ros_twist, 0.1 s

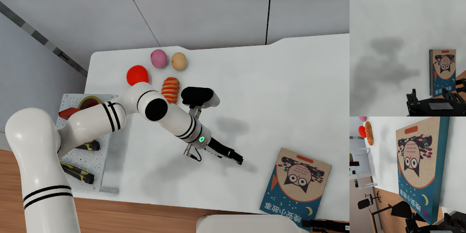R 100 -164 23, -3 85 -52, -19 -52 -83, 63. L 269 56 145, -19 -42 -89, -31 -83 45, 62. Camera 150 -2 919, 29 26 -92, 6 -96 -26

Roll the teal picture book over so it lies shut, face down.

right_twist: {linear: {x: 0.000, y: 0.000, z: 0.000}, angular: {x: 0.00, y: 0.00, z: 0.00}}
right_gripper: {position: 0.063}
left_twist: {linear: {x: 0.000, y: 0.000, z: 0.000}, angular: {x: 0.00, y: 0.00, z: 0.00}}
left_gripper: {position: 0.063}
